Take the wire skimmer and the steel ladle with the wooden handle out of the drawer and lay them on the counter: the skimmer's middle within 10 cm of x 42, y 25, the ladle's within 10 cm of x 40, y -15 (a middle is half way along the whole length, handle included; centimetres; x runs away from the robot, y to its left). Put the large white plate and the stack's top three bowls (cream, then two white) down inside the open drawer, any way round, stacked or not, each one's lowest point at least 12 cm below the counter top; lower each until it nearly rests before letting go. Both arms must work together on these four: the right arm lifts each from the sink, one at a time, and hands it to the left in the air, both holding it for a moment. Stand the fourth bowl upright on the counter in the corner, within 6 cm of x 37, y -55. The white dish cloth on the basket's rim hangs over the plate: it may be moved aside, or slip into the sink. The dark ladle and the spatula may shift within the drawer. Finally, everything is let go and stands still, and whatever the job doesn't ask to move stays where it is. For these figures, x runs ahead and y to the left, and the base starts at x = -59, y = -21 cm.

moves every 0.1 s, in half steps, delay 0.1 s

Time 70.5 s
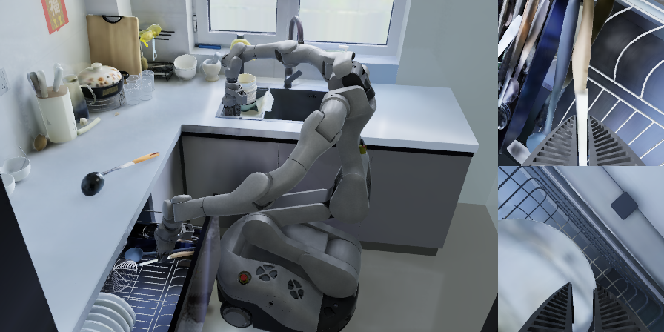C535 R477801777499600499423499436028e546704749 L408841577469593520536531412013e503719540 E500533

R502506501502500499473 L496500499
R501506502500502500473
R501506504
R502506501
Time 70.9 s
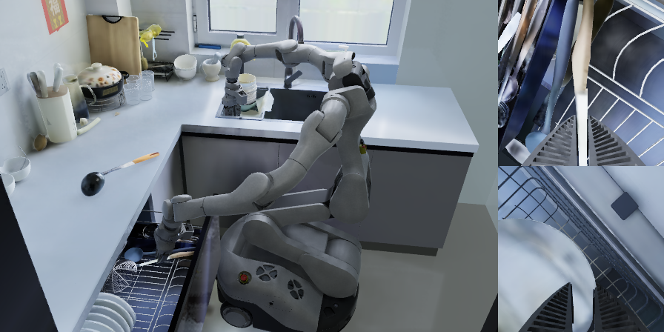C535 R477801777499600499423499436028e547704750 L408841577469593519536530412013e503719540 E500533

R502506501
R502506501
R502506499
R501506502
R501506502
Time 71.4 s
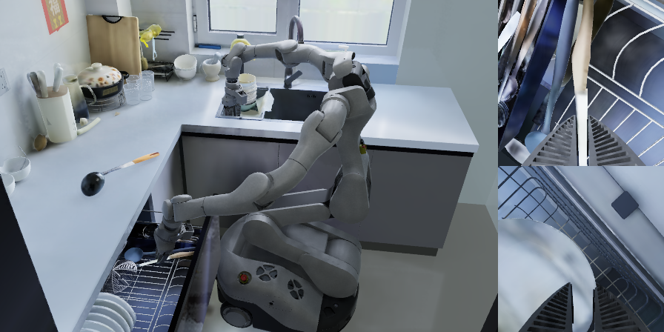C535 R477801777499600499423499436028e546704749 L408841577469593519536530412013e503719540 E500533

R502506499
R502506499
R502506501
R502506501
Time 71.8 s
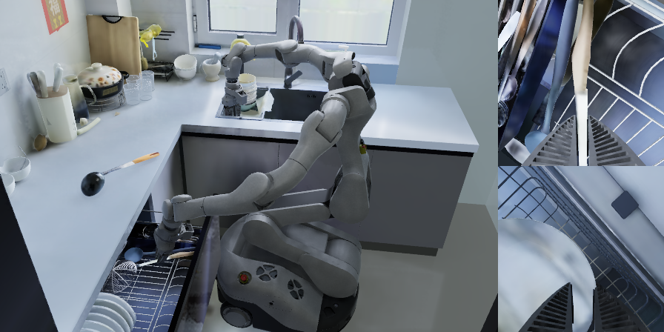C535 R477801777499600499423499436028e546704749 L407841577469593519537530412013e503719540 E500533

R500506500
R502494499 L501486498
R502482499501500502490 L501472498
R501464502502500506490 L509450495504496499490
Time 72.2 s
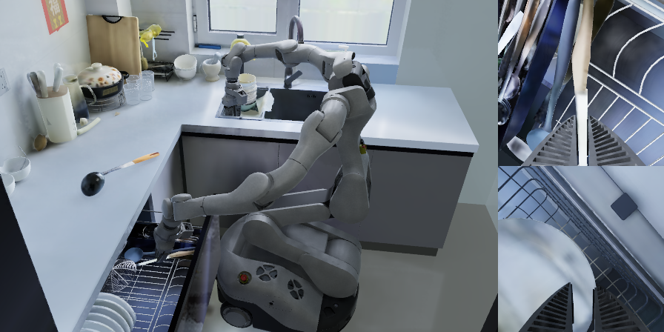C535 R477801776499600499424499436027e547703750 L407839577468593519537530412013e504718538 E500533

R499452504502502506475 L519436493506494498490
R501446504502502506478 L523434485508484498490
R499446504504502505481 L525436485509476495490
R499446504502502508484 L525438485509470493490
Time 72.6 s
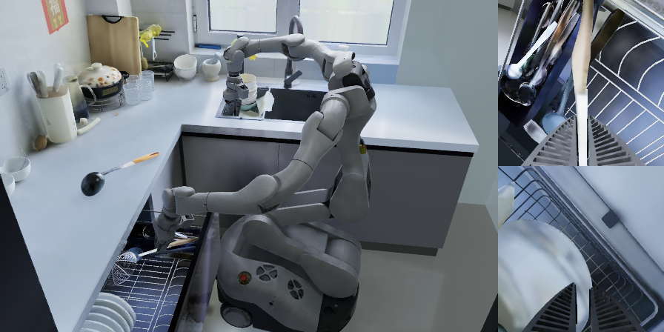C535 R478790777496600501424498435015e555697755 L409823576467592522547536419013e510714530 E500533

R497446503500502508486e534460517 L521438488507466494490
R499440504499506511488e540458518 L523444492507464494490
R493426504500506515489 L528450494509464493490
R499426504500508515491 L531456498507464496490
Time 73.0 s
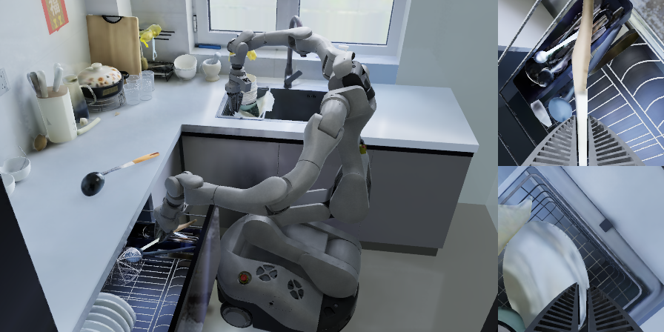C535 R479781777492600501423494436009e562692759 L412810575465592520564539434013e516711524 E500533

R507430510499510513493 L532460497507464496490
R502426508498508515494 L540468501507466496490
R497422505499506517495 L542470501505466496490
R484412494503496518500e537470506 L547472505505464496490
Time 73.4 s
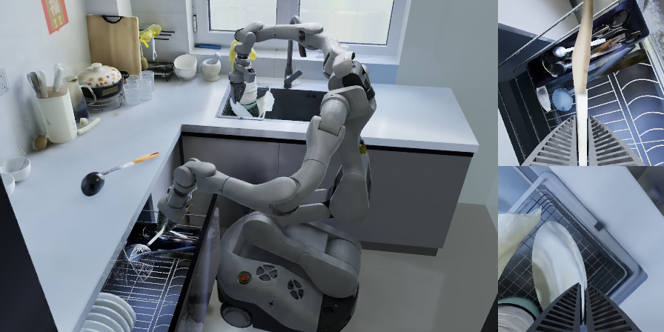C535 R481766777482598501421487440003e572687761 L417799576461591515581541458013e523708519 E500533

R471402487507486519500e523464502 L548472507508462498490
R451390474514474519500 L546470508508462500490
R447398465518468514500 L543466507508462500490
R442404456524460506498 L523452508508464506490
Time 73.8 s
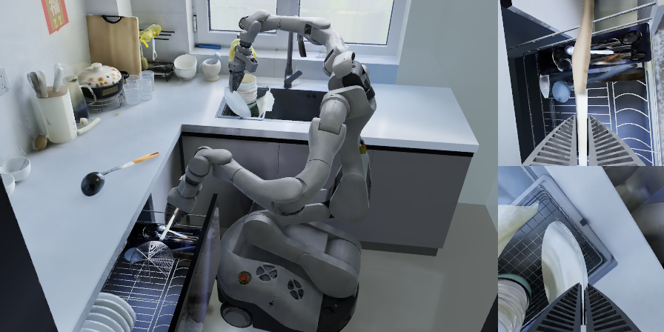C535 R476751774473596504431484430003e574682761 L424793577458590510588543481013e525706517 E500533

R436408449528454503498 L502440508506468513490
R436416441531452500498 L471422506504476522490e483480505
R438426436531452500498e439424467 L443404506504482528490e479474506
R447444421531454500498e453430467 L417396492498488532490
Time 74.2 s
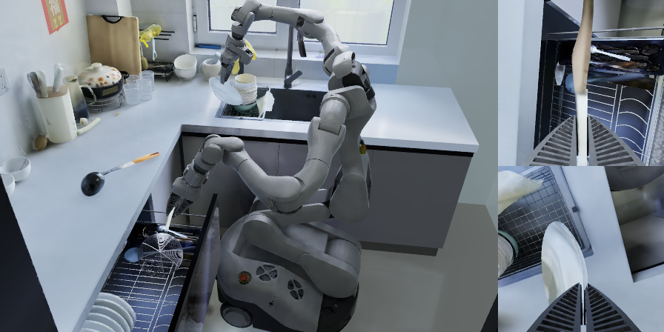C535 R465735763470595513456498410003e564672758 L423781577448585503585552501013e524705518 E500533

R452448410532454502498 L405400487497496532490
R464478387529454500498 L393418474493506527490
R476500376527456501498 L390440462486514518490
R480514371525458501498 L398466456483518507490
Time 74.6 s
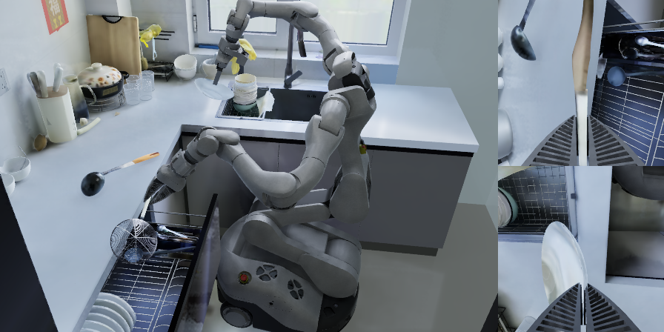C535 R458729744466591522487518403003e555662752 L403763573432574500574568500013e521703519 E500533

R483520372525460501498e464458462 L404480454482522503490
R485524371525460499498e458452454 L410484455484522500490
R482514370525460501498 L419490456483522499490
R482516370524460504498 L428490464485518500490
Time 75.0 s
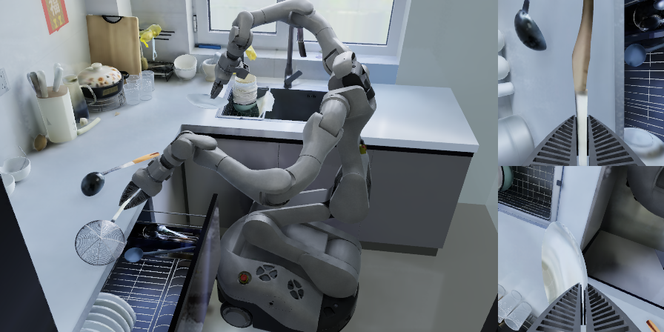C535 R456734718460588526515535407003e548656745 L385761563432573500572567481013e517701521 E500533

R484522368523460502498 L436492472490516501490
R493532371525460501498e442468421 L448502485494512500490
R497536372526458503498e447468413 L459510493494510500490
R508542373524458504498 L464524504496508501490
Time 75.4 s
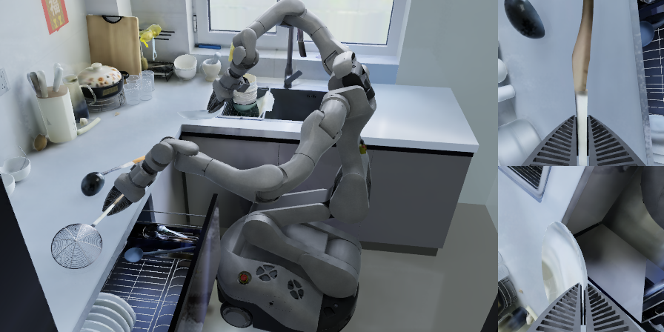C535 R455741690451582528541551424003e535651730 L373763556433574500570564469013e511701525 E500533

R514544373522458504498 L467534509
R524554377520460505498 L479534512
R529560380520460505498e464490400 L485528513
R530558384520460505498e472486392 L491514511
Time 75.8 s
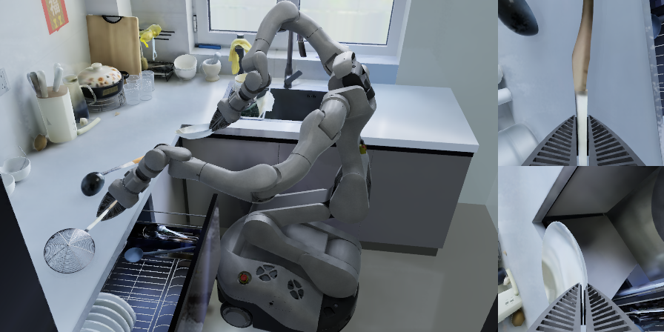C535 R458750670442578526556561444003e527650715 L368768557432574501570564468013e508703528 E500533

R526550393520462505498 L498504509
R518540410516470504498 L500502506
R517536420511474503498e492502419 L502502506
R509522442505482505498e501492437 L502502506
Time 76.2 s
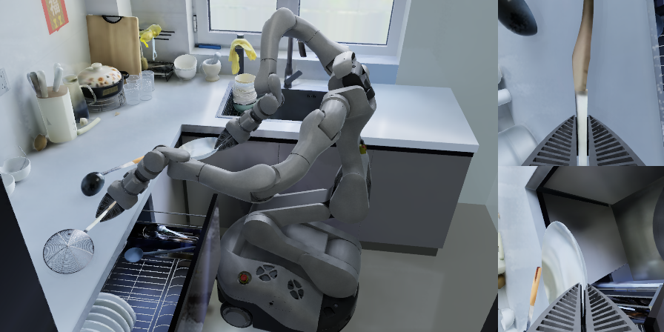C535 R465761649435573521567567468003e523649696 L367769557432574501569564468013e507703529 E500533

R504512462505488505498 L502502506
R498504478503494503498 L501502504
R494498487
R494494493
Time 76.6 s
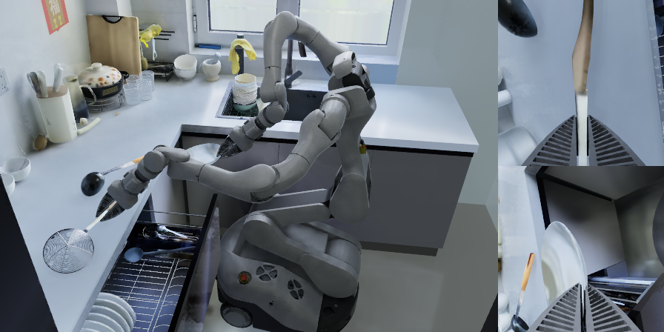C535 R466763645434572520567569473003e523649689 L368769558432574501569564467013e507703529 E500533

R494496493
R494496493
R494496493
R495496495
R496496495
R497498497
R497498497
hold
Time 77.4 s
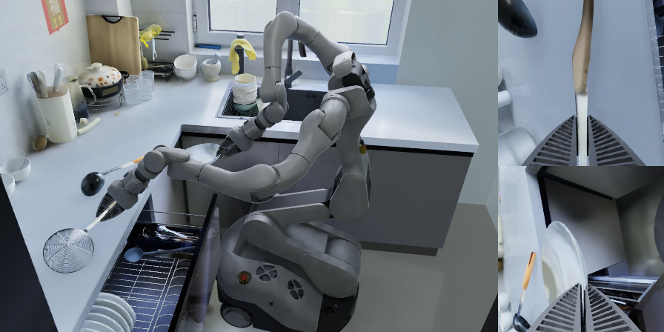C535 R465762645433572519567569473003e523649689 L368769558432573501569564467013e507703529 E500533

hold
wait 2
L500500500500500500530
L500500500500500500530
L500500500500500500524
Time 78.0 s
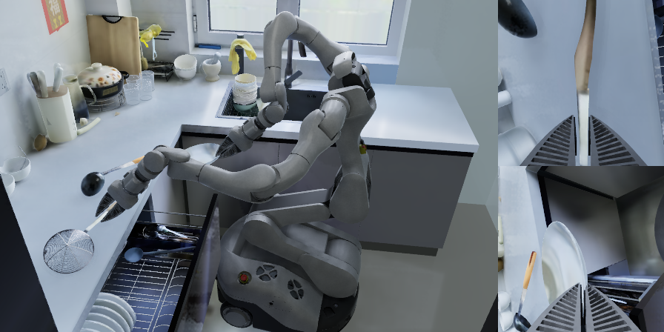C535 R465762645433572519567570473003e523649689 L368769558432574501569564467028e507703529 E500533

hold
hold
hold
hold
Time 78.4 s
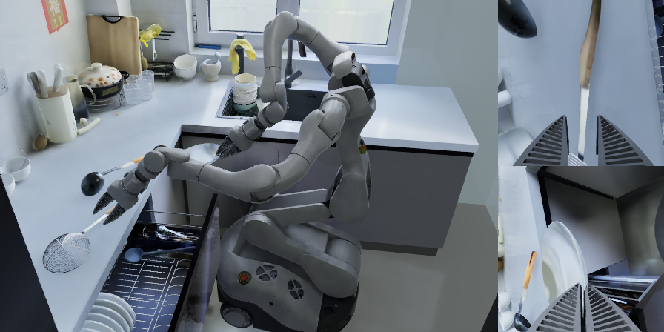C535 R465762645433572519567570473003e523649689 L368769558432574501569564467041e507703529 E500533

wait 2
L510490499
L518480499
L536464502502502499500
L550454509503504497500
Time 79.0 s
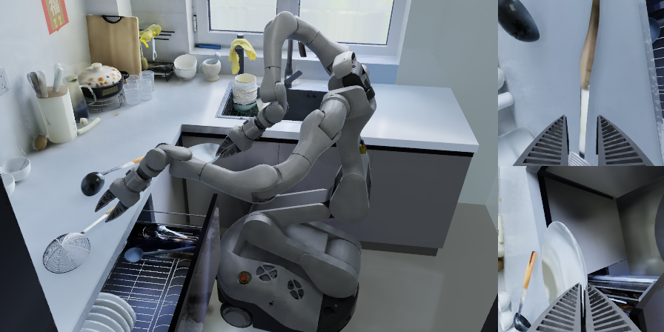C535 R465762645433572519567570473003e523649689 L370766559432574503569565466041e509702527 E500533

L556460530510512493500
L554468551518520491500
L560472574524530489500
L567474589528536488500
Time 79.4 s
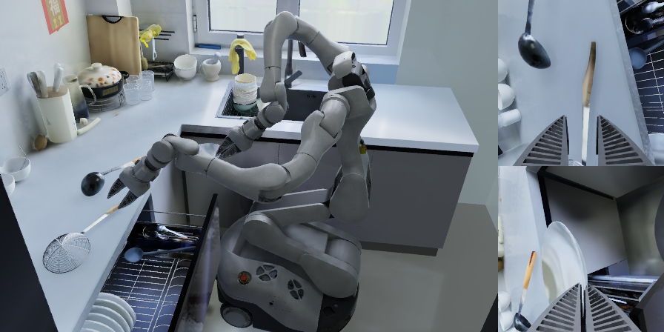C535 R465762645433572519567570473003e523649689 L383757572439576523568565465041e515697522 E500533

L570476593528538488500
L574476593526538489500e499514502
L583482589522540490500e497518503
L594496590518544491500
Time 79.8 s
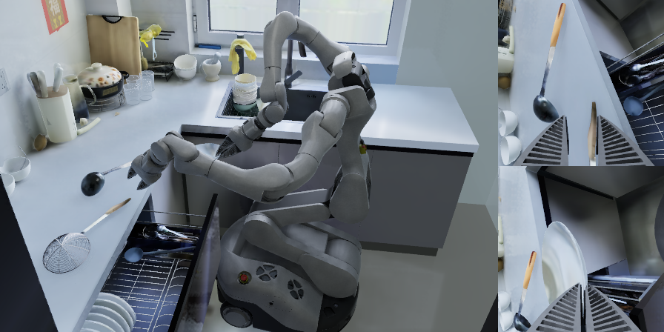C535 R465762645433572519567570473003e523649689 L397752589453573549563567461041e517697521 E500533

L599498578513546496500
L603502571511546501500
L610508565507548502500
L613512562505548503500
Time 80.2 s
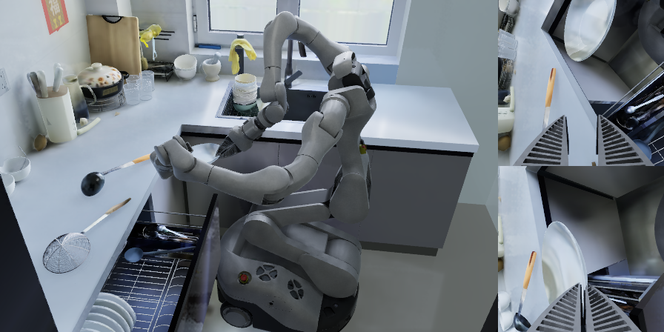C535 R465762645433572519567570473003e523649689 L418752605475569568549570448041e516699521 E500533

L606510558505544503500e491496505
L601510555503542503500e488490508
L574492542504534505500
L560492537504528505500
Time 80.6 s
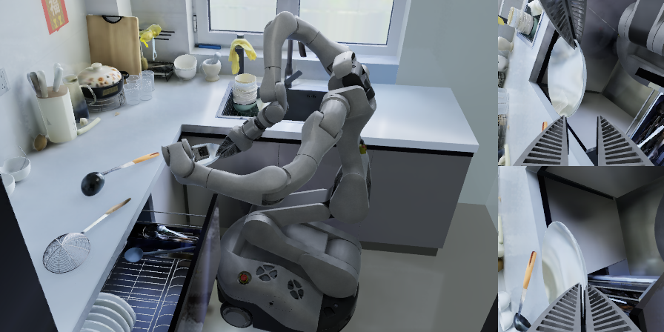C535 R465762645433572519567570473003e523649689 L439755617496566575531572438041e515700522 E500533

L541498528503520503500
L531500520502514501500e491482505
L513498511501506502500e494478500
L493482498
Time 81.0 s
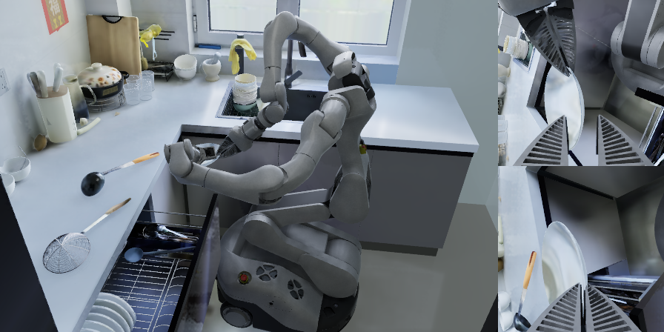C535 R465762645433572519567570473003e523649689 L448755622506565576521573436041e512700524 E500533

L495494497
L496498499
L496498499
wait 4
L500508508500498500500
L502516516498496501500
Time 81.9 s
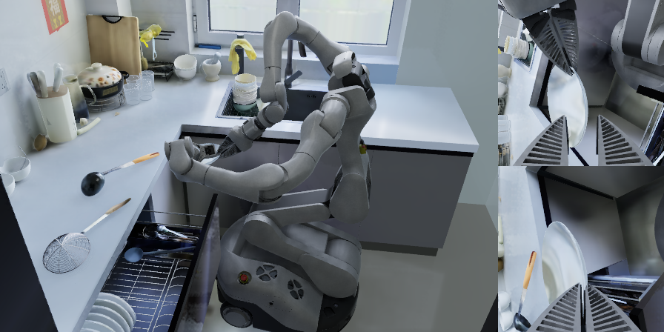C535 R465762645433572519567570473003e523649689 L448754622505565576521573435041e513698523 E500533

L508528529498494501500
L508534535498492501500
L510538535
L507534533
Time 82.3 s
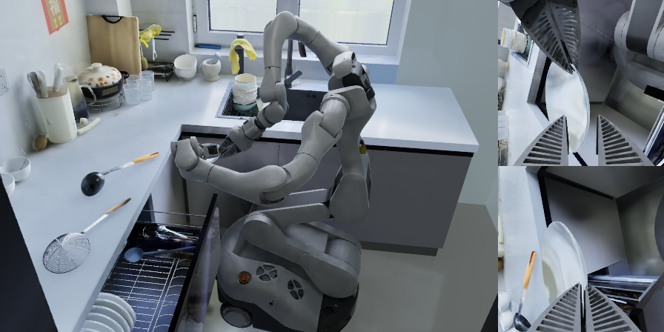C535 R465762645433572519567570473003e523649689 L448759628500566575522573435041e514700523 E500533

L506526529
L505520526
L504512515499500498460
L504504507499500498460
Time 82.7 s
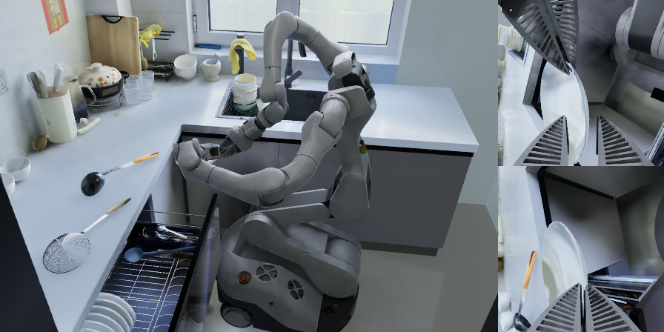C535 R465762645433572519567570473003e523649689 L448764633500567574523572435031e513702524 E500533

L502500501500500500480
L502494506
L502494506
L502494506
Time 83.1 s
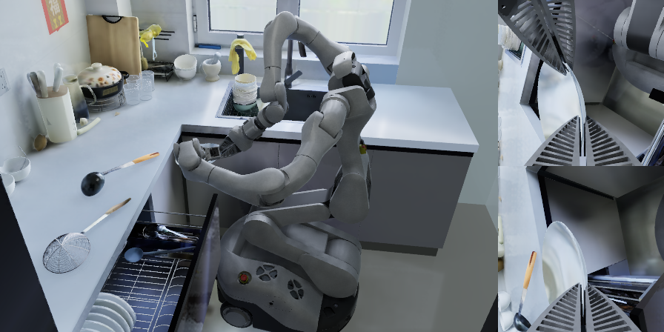C535 R465762645433572519567570473003e523649689 L448765632500568574523572434005e513703524 E500533

L502494506
L502494506
L502494506
L502494506
L502494506
L502494506
L502494506
L502494506
L502494506
L502494506
L502494506
L502494506
R502500499500500500540 L502494506
R502500499500500500540 L502494506
R502500499499500498528 L501494504
R502502499499500498505 L503494503
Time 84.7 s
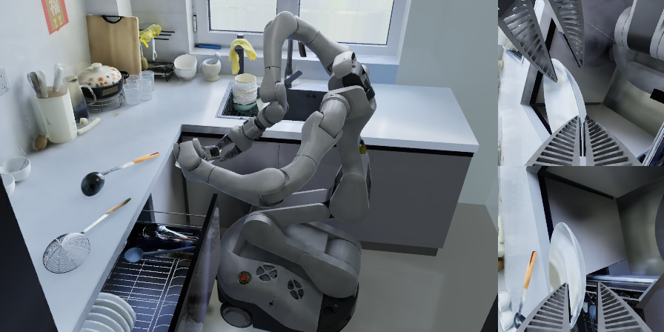C535 R465762645433572519567570473039e523649689 L448765633500567574523572434004e513703524 E500533

R501500502 L502496501
hold
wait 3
R510490497
R517480495
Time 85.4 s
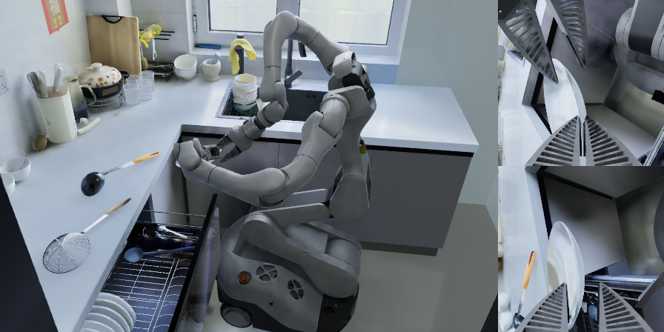C535 R466762644433572519567569473041e523647689 L449764633500567574523572435004e514703523 E500533

R532466502 L503508489501498496497
R540456508e534444497 L506516478502496491497
R530462527498504499489e537442513 L515534448503492482497
R520468542496508499489 L522546429508490475497
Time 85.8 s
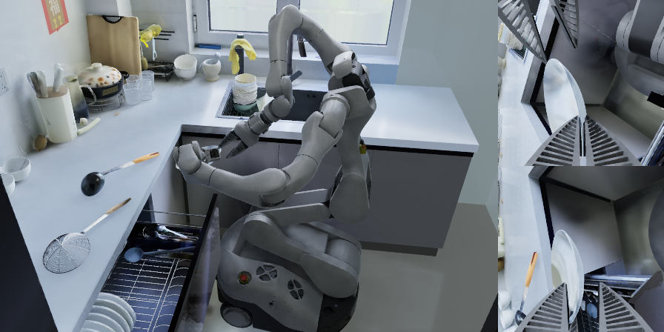C535 R472756645434573519568568473038e527642691 L449765630502565576528572437004e514702523 E500533

R511478578495512495495 L519564403506486469497
R506488602496514493500 L515572390505482467497
R502490620493516491500 L494570391501478473497
R506490625493516490500 L476562401497476480497
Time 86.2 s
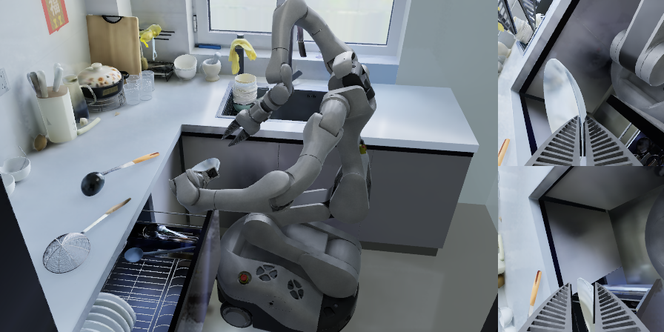C535 R474753661439576521568565466029e533637704 L452777612506561579550567445004e517703521 E500533

R507488629493518490500 L455550415491474490497
R505488629493518491500 L443546423488474495497
R505488629493518491500 L431544426484472496497e504508499
R507490627491518490500e563548613 L428544429483472499497
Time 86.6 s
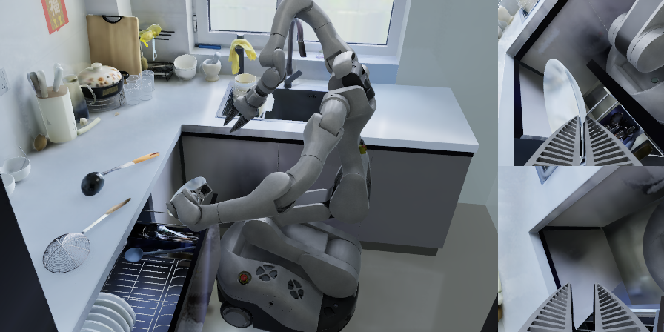C535 R475751686447581524568558456029e542639726 L441786594495565576564560452004e517704521 E500533

R507490627491518490500e565558604 L438552434481470497497
R510496630491518490500 L439552432479470498497
R510496630493518490500 L441548431479470498497
R511496630493520490500 L444552435477470498497
